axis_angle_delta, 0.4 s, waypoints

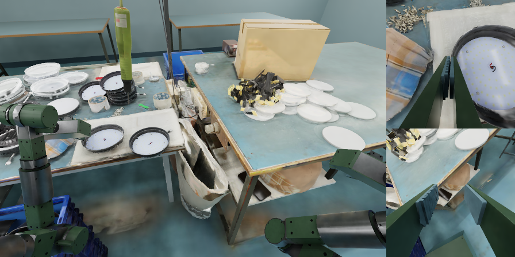R 458 -413 112, 70 -15 -70, -44 -86 -26, 41. L 650 429 51, 61 4 -79, 9 -100 2, 2. Base. Head 0 40. Camera 135 1 522, 77 0 -64, 1 -100 0

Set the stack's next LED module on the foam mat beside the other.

right position: 0.0 0.0 0.0; gripper: 4.0
left position: -0.1 -0.1 -0.2; rotation: -0.97 -0.24 -0.07 0.2; gripper: 2.6
base: 0.0 0.0 0.0
